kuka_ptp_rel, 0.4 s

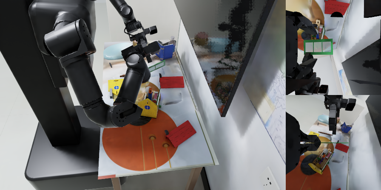R joints -24 -38 51 -131 -120 37 -67, 271 46 263, 16 53 -83, 33 -82 -46, 3. L joints -77 84 -115 -124 118 14 -10, 332 121 268, 27 -81 -52, -17 -57 80, 104. Camera 194 -895 1032, 7 70 -71, 100 -9 0

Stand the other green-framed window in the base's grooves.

R: PTP_REL {A1 -5.52, A2 0.75, A3 4.35, A4 3.97, A5 -2.53, A6 8.83, A7 -1.46}
R: GRIP(0.0)
L: PTP_REL {A1 -3.19, A2 6.68, A3 2.36, A4 -2.93, A5 9.30, A6 11.55, A7 5.81}
L: GRIP(103.8)
